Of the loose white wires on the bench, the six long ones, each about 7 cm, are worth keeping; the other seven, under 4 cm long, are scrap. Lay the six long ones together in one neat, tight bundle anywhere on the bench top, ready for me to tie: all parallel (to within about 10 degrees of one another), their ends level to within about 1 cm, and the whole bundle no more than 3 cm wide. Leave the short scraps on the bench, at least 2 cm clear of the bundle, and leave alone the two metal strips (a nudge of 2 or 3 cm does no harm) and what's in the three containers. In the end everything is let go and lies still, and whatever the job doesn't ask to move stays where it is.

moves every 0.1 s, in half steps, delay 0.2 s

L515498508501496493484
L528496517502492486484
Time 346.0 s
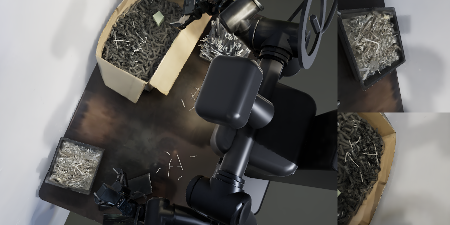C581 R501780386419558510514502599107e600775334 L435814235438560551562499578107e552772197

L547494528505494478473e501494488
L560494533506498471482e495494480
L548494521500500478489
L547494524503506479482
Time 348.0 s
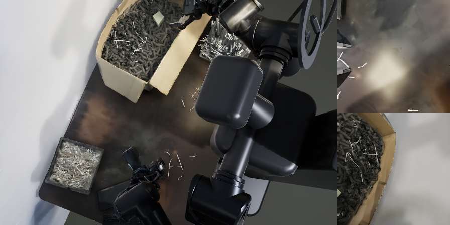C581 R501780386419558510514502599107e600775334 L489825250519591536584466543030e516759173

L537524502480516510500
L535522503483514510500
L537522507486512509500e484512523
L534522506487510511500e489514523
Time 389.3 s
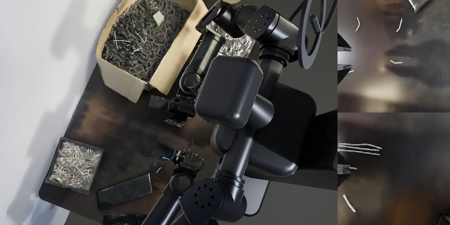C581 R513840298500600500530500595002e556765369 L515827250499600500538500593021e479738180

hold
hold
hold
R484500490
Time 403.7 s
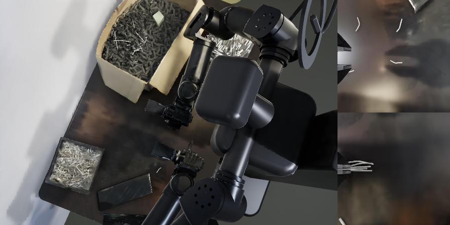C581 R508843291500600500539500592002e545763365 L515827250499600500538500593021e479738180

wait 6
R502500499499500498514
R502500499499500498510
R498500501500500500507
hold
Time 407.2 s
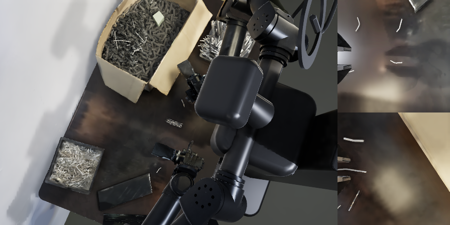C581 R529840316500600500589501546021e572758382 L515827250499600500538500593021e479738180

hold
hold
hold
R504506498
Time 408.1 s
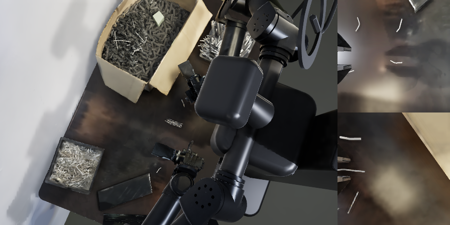C581 R528843316500600500590501544022e571759381 L515827250499600500538500593021e479738180

R505506497499500498489
R504504500499500498492e490496503
R503504501500500500491e488496503
R499502503500500500495
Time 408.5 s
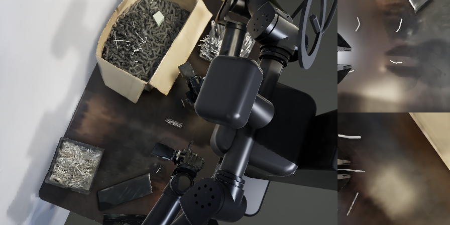C581 R529844315500600500590500544013e570759380 L515827250499600500538500593021e479738180

R501502502500500500493
R504502503
R504502503
R504502503
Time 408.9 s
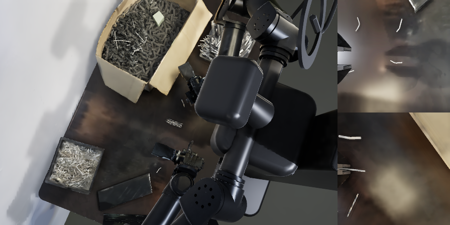C581 R529844315499600499590501544003e569759380 L515827250499600500538500593021e479738180

R504502503
R504492503
R504484503
R502472499
R500464500
R500476500
R498492501
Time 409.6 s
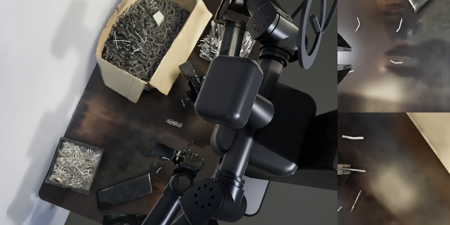C581 R529841315500600500590500544003e569758381 L515827250499600500538500593021e479738180

hold
hold
R489490487500490500498
R477480475500482500498
R458484458500476500498
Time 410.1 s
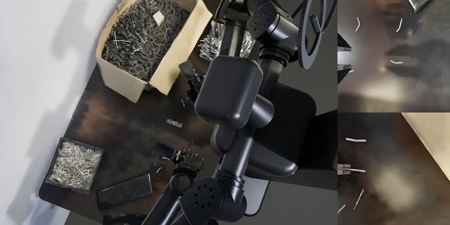C581 R529839315500600500589500545003e568757382 L515827250499600500538500593021e479738180

R449492449500474500498
R443494445501472502498
R444498447499474503498
R444500447499476503498
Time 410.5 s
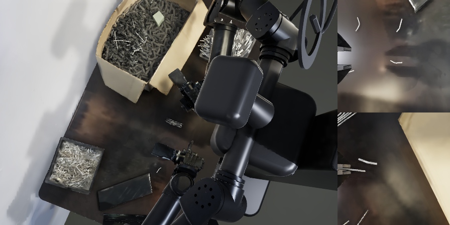C581 R522837307501600500581499559003e559759378 L515827250499600500538500593021e479738180

R448502452501478502498e425494465
R457500461501482502498e433488472
R464504471502480504498
R471508476501478502498
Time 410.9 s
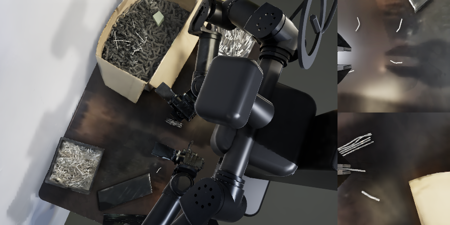C581 R513837297501600500570499571003e547760371 L515827250499600500538500593021e479738180

R477510480499480503498
R480508485499484503498
R491504491500490500498e467482491
R492506493500486500498e463478493
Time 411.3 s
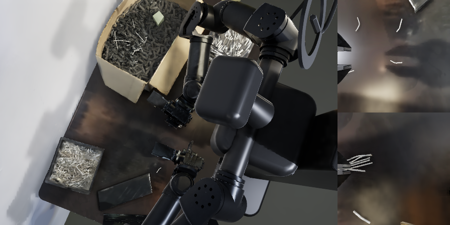C581 R508839292500600500559500580003e539758368 L515827250499600500538500593021e479738180

R489506496501478502498
R489508496503478501498
R492508497501482502498
R494508496500484500498
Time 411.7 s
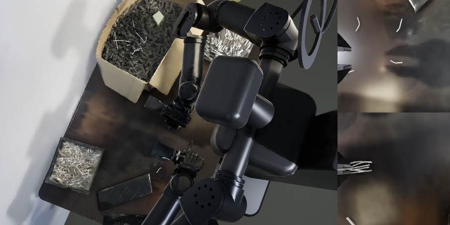C581 R507840291500600500550500587003e534755366 L515827250499600500538500593021e479738180

R497510499500484500498
R495508498501486502498
R498504501501492502498
hold
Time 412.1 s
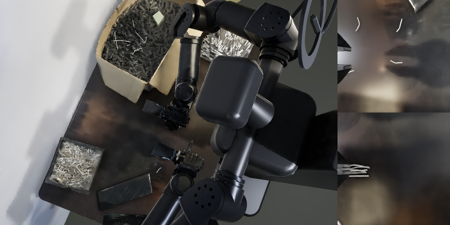C581 R506842290500600500539500592003e531753365 L515827250499600500538500593021e479738180

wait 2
R499500498
R498502496
R498502496500500500514
R501500497499500498509
R502500499499500498506
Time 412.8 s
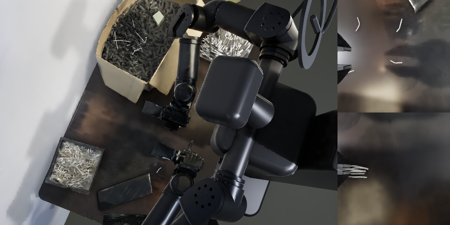C581 R506843290500600500537500593004e531753365 L515827250499600500538500593021e479738180

hold
hold
hold
R512486497
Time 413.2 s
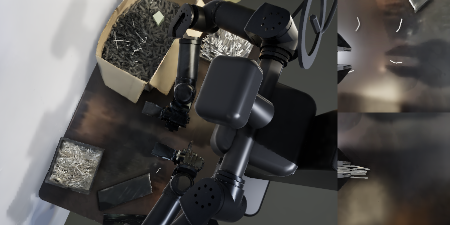C581 R506843290500600500537500593012e531753365 L515827250499600500538500593021e479738180

R526474494
R541480489
R548494488
R548502490
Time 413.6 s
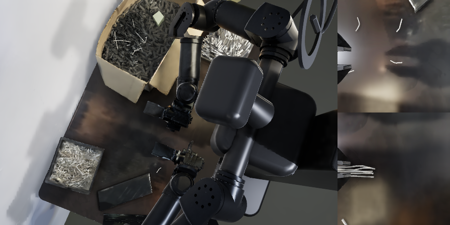C581 R508840289499600500537500593012e531753366 L515827250499600500538500593021e479738180

R540502492
R529502495
R523504498e494498496
R521506499e491496495
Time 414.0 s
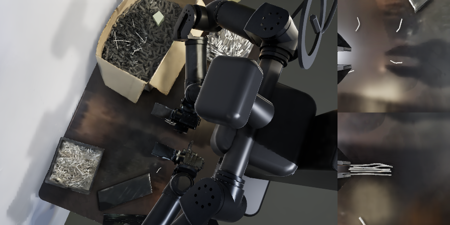C581 R515839287500600499537501593012e534755366 L515827250499600500538500593021e479738180

R516504497500500500500
R513504496
R512504497
R512506497500500500489
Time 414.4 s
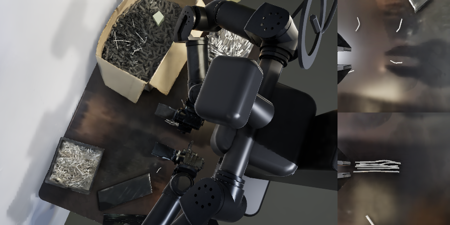C581 R518840287500600500538500593012e533755366 L515827250499600500538500593021e479738180

R509510496500500500489
R511510495501500497495e492498493
R508506498e490496494
hold
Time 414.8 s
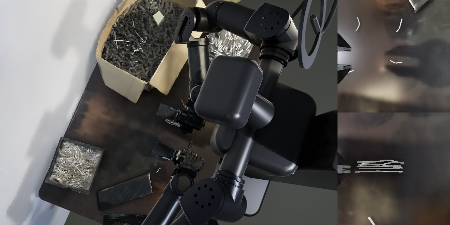C581 R520842287500600500538500592000e534755365 L515827250499600500538500593021e479738180

hold
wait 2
R500506500
R500510500
R501512502
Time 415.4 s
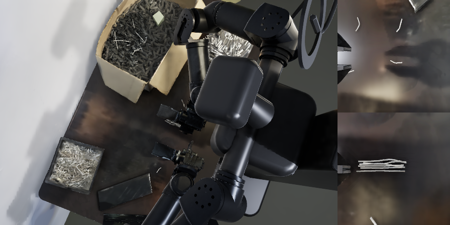C581 R520842286500600500538500592000e533755365 L515827250499600500538500593021e479738180

R503510501
R501508502
R501504502
R498502501
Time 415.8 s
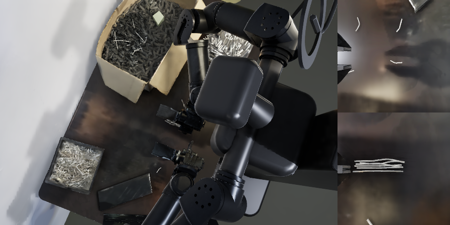C581 R520844287500600500538500592000e533755364 L515827250499600500538500593021e479738180

R495502503
R493500503
R491500504
R495500503
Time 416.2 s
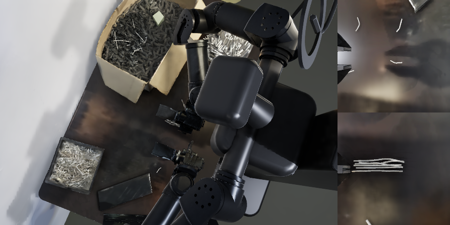C581 R519844287501600500538500593000e532755364 L515827250499600500538500593021e479738180

hold
R503486501
R506474499
R506452508498500501520
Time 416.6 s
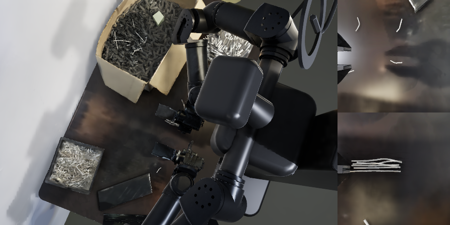C581 R519844287501600500538500592000e532754365 L515827250499600500538500593021e479738180

R504438518499500503520
R500438527501500502540
R500444527500500500527e491462533
R497462521500502500517e486466522
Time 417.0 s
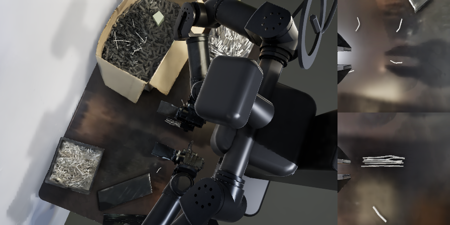C581 R521835289500600500538500593021e532751369 L515827250499600500538500593021e479738180

R496476515
R499490507
R500498504
R501500502
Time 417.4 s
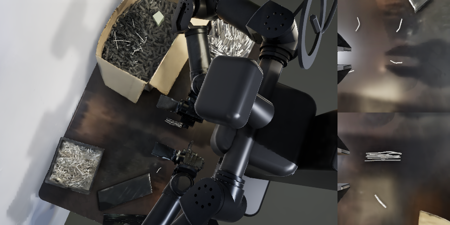C581 R520828292500600500538500592043e531746373 L515827250499600500538500593021e479738180

hold
R501518493500500500482
R500534487500500500482
R503548479500498500471
